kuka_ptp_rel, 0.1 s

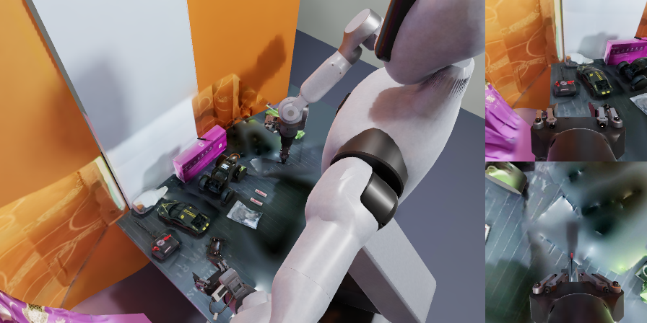R joints 0 39 -84 91 109 -36 27, 335 -268 16, 0 0 -100, 35 -94 0, 14. L joints 31 -3 77 -115 -59 -32 -31, 304 327 172, 79 -22 -58, -26 -96 0, 59. Camera -11 598 1203, 33 -52 -79, -84 -54 0

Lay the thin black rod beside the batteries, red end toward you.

R: PTP_REL {A1 -0.06, A2 0.07, A3 -0.06, A4 -0.14, A5 -0.16, A6 0.08, A7 -0.09}
R: GRIP(13.3)
L: GRIP(59.8)
